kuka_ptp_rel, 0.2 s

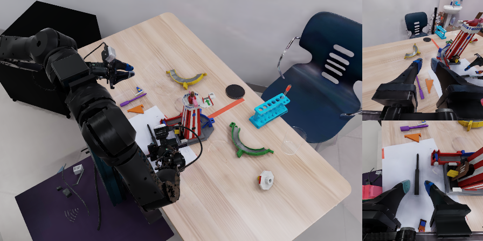R joints 15 34 -65 71 13 27 5, 196 -11 41, 16 77 -61, 97 -24 -4, 33. L joints 51 -53 -2 107 -39 -2 -23, 236 215 202, 90 -34 -27, -35 -94 0, 20. Camera -98 -572 1094, 33 47 -82, 83 -56 1

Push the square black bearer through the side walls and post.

R: PTP_REL {A1 -0.16, A2 -0.90, A3 -0.83, A4 -4.35, A5 -2.07, A6 -0.52, A7 6.85}
R: GRIP(34.0)
L: GRIP(20.3)
